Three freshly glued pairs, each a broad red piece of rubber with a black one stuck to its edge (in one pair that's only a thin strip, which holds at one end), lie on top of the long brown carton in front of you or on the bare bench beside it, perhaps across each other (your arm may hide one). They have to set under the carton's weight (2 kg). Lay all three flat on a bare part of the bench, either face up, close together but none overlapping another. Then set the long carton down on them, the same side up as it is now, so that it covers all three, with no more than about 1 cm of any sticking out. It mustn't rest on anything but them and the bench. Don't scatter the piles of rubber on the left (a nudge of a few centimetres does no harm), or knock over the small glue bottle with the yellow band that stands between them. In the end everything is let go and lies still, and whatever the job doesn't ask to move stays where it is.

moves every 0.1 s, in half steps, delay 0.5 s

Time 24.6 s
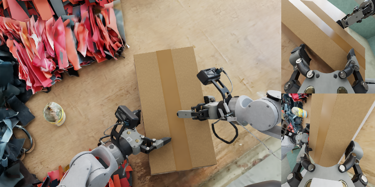C575 R536750306431569520571561535122e648681259 L512753294576527559564457436120e437709188

hold
L497498501
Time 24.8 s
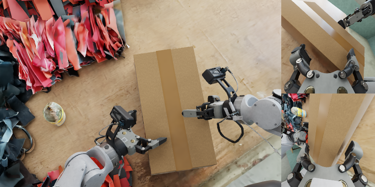C575 R540750307431570520572561534121e649679258 L509752294576527559564457437120e435708187

hold
hold
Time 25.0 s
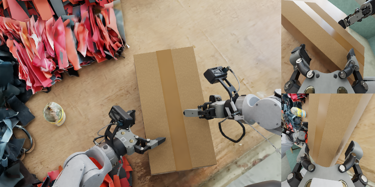C575 R540749307431570520572561535121e650678258 L509752294576527559564457437120e435708187

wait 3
R504490500 L496488500
R508478501 L491476501
R514458503 L485458500
R519444506 L480446501
R523440507 L478440500
R525442508 L478442500
R519454508 L483456499
